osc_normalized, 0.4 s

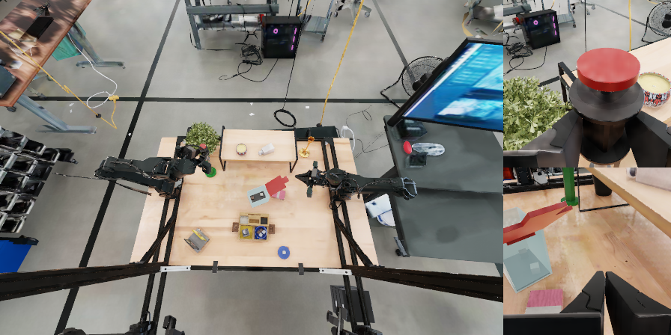R 60 -214 146, 29 90 -32, 95 -30 1, 0. L 123 236 283, 80 -47 -36, -51 -86 0, 25. Camera -302 11 1037, 42 1 -91, 1 -100 0

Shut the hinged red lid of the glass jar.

[0.000, 0.000, 0.000, 0.000, 0.000, 0.000, 1.00, 0.054, 0.120, -0.001, -0.008, -0.031, 0.082, 0.73]
